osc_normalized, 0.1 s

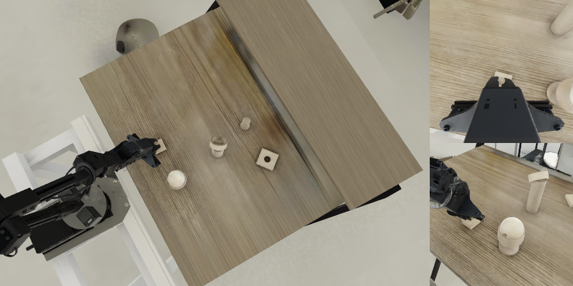R 202 55 40, 48 11 -87, 22 -98 0, 7. Camera 265 -151 930, 9 16 -98, 88 -48 0

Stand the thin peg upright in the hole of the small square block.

[0.000, 0.000, 0.000, -0.001, 0.009, -0.005, 1.00]
